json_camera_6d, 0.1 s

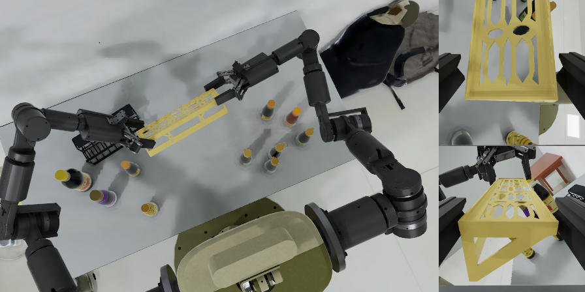R -23 -147 1237, -86 50 -9, -38 -50 78, 69. L -205 -33 1221, 72 11 68, 46 66 -60, 74. Camera 1503, 0 -18 -98
{"right": {"position": [-0.023, -0.147, 1.237], "rotation": [-0.343, -0.702, -0.624, -0.380, -0.503, 0.776], "gripper": 0.069}, "left": {"position": [-0.205, -0.033, 1.221], "rotation": [0.516, -0.745, -0.423, 0.460, 0.658, -0.597], "gripper": 0.074}}

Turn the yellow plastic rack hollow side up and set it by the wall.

{"right": {"position": [-0.023, -0.147, 1.237], "rotation": [-0.339, -0.697, -0.632, -0.384, -0.510, 0.769], "gripper": 0.052}, "left": {"position": [-0.204, -0.033, 1.221], "rotation": [0.518, -0.744, -0.423, 0.459, 0.659, -0.596], "gripper": 0.077}}
